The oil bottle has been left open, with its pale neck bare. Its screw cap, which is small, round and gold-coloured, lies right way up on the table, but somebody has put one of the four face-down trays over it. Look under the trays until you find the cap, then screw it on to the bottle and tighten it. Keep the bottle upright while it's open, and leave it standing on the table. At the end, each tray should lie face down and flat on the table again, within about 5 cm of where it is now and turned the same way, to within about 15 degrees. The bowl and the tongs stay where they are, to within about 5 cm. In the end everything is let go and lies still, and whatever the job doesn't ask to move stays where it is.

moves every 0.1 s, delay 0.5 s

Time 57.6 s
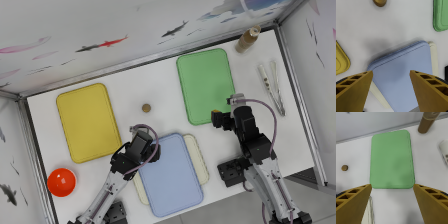C586 R560767276480580557598513516083 L483782237521596518598479496073

R517507516505501497500 L497498523506505504500
R517507516505501497500 L497498523507505504500
R518506522507502497500 L497497525507506504500
R522505528508503497500 L496498530507507505500
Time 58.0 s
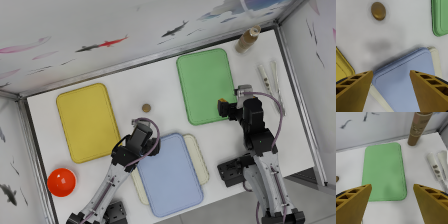C586 R567766286484574566599509513083 L482783244520596520598482490073

R516509515504502498500 L496498523506505504500
R513512517506502498500 L496499524506506504500
R512510524511503498500 L497499528507506505500
R514515525510504498500 L497500530507506505500
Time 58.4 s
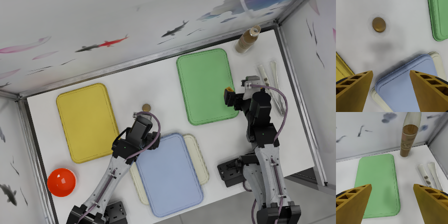C586 R573764296489566574599506510083 L482783251519596522597485484073

R512523522508505498500 L496503531507507505486
R509524521509505498500 L496504530507507505486
R508524517508505498500 L496504528507507505493
R507523506503504499500 L496502519505505504500
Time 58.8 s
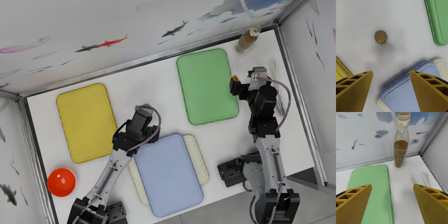C586 R578762307493555583600504506083 L482784258518595524597488477073

R507520503502505499500 L497502516505504504500
R505516504503505499500 L497502516505503503500
R506516505503505499500 L497503516505503503500
R506518502502505499500 L496503514504502503500
